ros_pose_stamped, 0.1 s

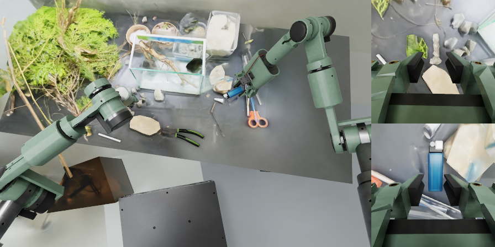R 562 -386 21, -8 26 -96, 95 30 0, 33. L 549 65 62, 15 8 -98, 47 -88 0, 37. Camera 303 -125 825, 19 -3 -98, -17 -99 0
right_pose: {position: {x: 0.5624, y: -0.3862, z: 0.0207}, orientation: {x: -0.585, y: -0.799, z: -0.081, w: 0.108}}
right_gripper: {position: 0.0330}
left_pose: {position: {x: 0.5486, y: 0.0646, z: 0.0618}, orientation: {x: -0.967, y: -0.240, z: -0.084, w: 0.022}}
left_gripper: {position: 0.0374}

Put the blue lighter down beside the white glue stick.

right_pose: {position: {x: 0.5626, y: -0.3861, z: 0.0209}, orientation: {x: -0.586, y: -0.799, z: -0.079, w: 0.106}}
right_gripper: {position: 0.0000}
left_pose: {position: {x: 0.5562, y: 0.0680, z: 0.0571}, orientation: {x: -0.966, y: -0.242, z: -0.082, w: 0.021}}
left_gripper: {position: 0.0375}
